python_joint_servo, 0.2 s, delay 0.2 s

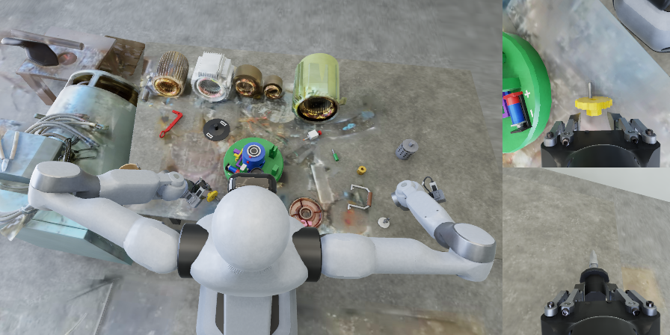R joints 48 1 -119 87 142 18 66, 216 -780 67, -21 -70 -68, -97 4 25, 30. L joints -49 -24 122 -126 10 15 22, 345 189 52, 29 -30 -91, -65 64 -42, 41. Camera -170 2 1291, 46 0 -89, 2 -100 1
right.servo_j([0.835, 0.016, -2.084, 1.526, 2.472, 0.306, 1.154])
right.gripper.move(0.030)
left.servo_j([-0.849, -0.421, 2.134, -2.191, 0.180, 0.265, 0.384])
left.gripper.move(0.041)

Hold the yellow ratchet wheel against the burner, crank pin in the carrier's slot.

right.gripper.move(0.000)
left.servo_j([-0.792, -0.466, 2.112, -2.158, 0.163, 0.283, 0.344])
left.gripper.move(0.042)
